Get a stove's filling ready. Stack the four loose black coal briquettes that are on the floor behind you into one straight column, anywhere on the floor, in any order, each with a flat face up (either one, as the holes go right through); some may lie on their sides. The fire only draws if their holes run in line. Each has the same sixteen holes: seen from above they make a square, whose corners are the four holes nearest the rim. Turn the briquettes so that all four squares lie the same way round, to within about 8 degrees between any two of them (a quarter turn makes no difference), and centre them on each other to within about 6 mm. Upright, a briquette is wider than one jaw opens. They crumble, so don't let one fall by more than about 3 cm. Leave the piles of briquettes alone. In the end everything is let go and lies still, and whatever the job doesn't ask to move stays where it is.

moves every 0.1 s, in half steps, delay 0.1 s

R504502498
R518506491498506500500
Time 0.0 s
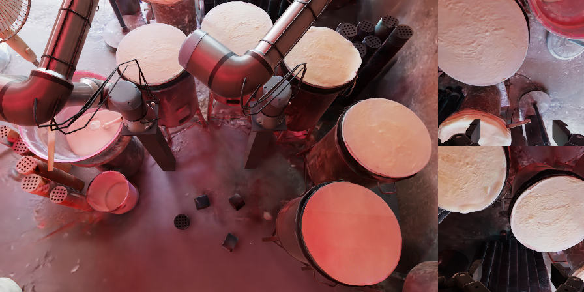C568 R572662492499588548400502495088 L388666488496589545400498494088

R537516480494512500500
R562526463488518501500
R587536443484526501500
R608546422480534501500
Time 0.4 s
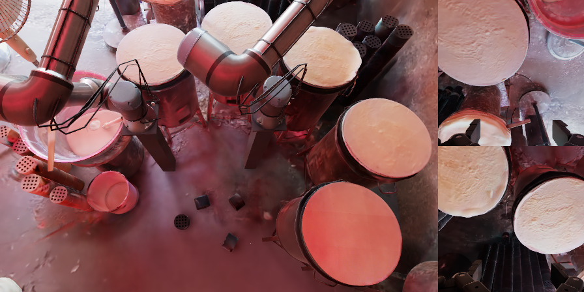C568 R575664490501589546400502499088 L388666488496589545400498494088

R623556401476542503500
R632564377472548506500
R632570355468552508500
R627574331467558512500
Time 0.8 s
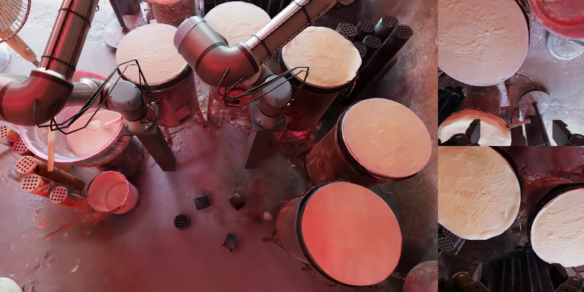C568 R590670479507593537401502515088 L388666488496589545400498494088

R616576311465560516500
R599576296465564520500
R576576284465566526500
R548574279468568530500
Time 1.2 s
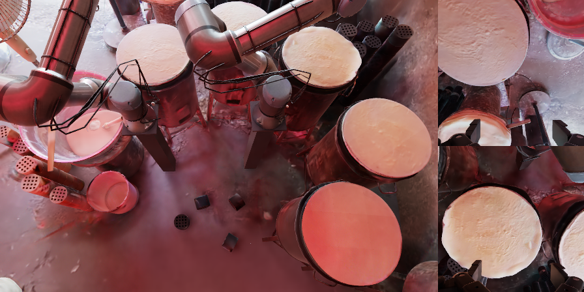C568 R605679458509597521408500539088 L388666488496589545400498494088

R520572279470568536500
R492568284474568539500
R467564297478566541500
R444558313482566545500
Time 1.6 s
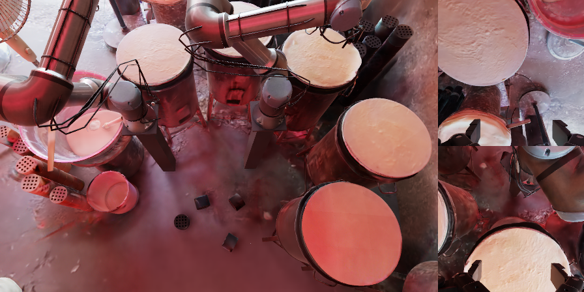C568 R609689428498600505426495567088 L388666488496589545400498494088

R425552334488564545500
R410544357494562544500
R399538381498560544500
R395532406504556542500
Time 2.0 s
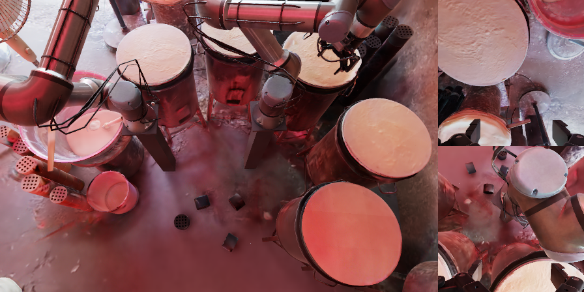C568 R601695408480598503448487584088 L388666488496589545400498494088

R396526428508552540500
R401522447512548535500
R408516465514544533500
R419514478513540527500
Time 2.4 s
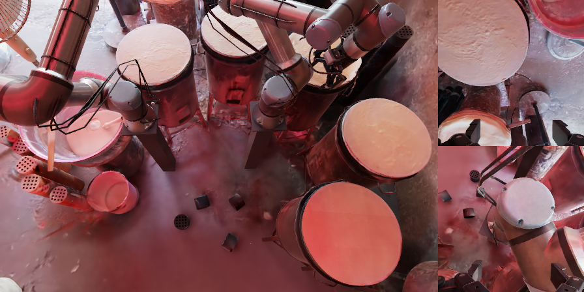C568 R588698399466593512470477593088 L388666488496589545400498494088

R429510488513536523500
R442506495513530519500
R454504498511524515500
R468502502509516512500
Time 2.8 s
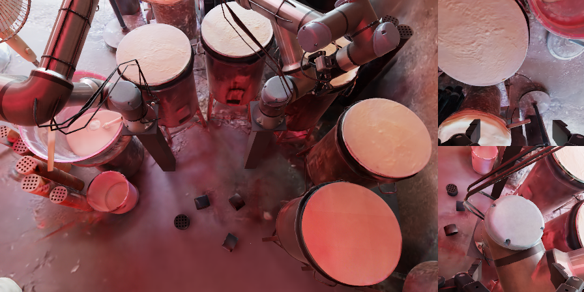C568 R580699397460589522486470594088 L388666488496589545400498494088

R478502501506510508500
R488502501504506504500
R494502500
hold
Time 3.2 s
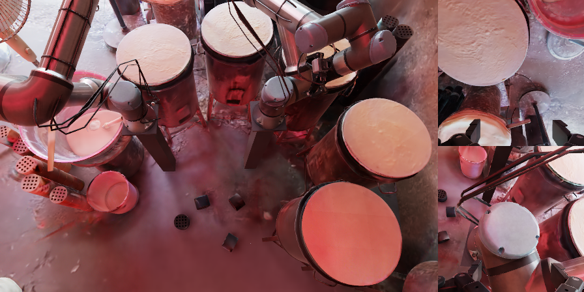C568 R578700397459587526491467594088 L388666488496589545400498494088

hold
L506504500500502500500
L524512501498512502500
L554528501494524504500
